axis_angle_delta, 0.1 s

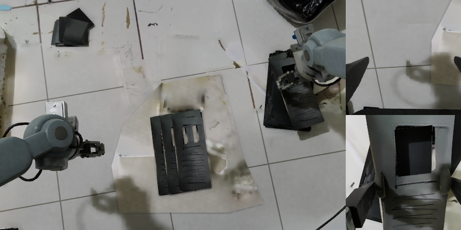R 462 -344 51, 0 -1 -100, 18 -98 1, 87. L 312 266 151, 0 0 -100, 0 -100 0, 101. Camera 139 45 1331, 21 -2 -98, -11 -99 0

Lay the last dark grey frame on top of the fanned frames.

right position: -1.2 3.2 0.6; rotation: 0.92 0.06 -0.39 0.9; gripper: 7.6
left position: 0.0 0.0 0.0; gripper: 10.1
